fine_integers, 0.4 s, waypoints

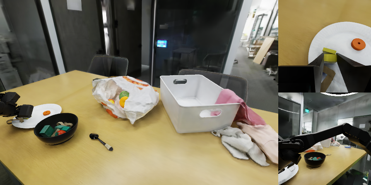R 440 471 39, 66 28 -69, 35 -94 -4, 22. Camera 105 -319 455, 84 33 -44, 37 -93 0
44012,47121,3932,-27014,-4644,-11343,2202

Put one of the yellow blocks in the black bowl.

43447,45824,8932,-27029,-4659,-11323,1056
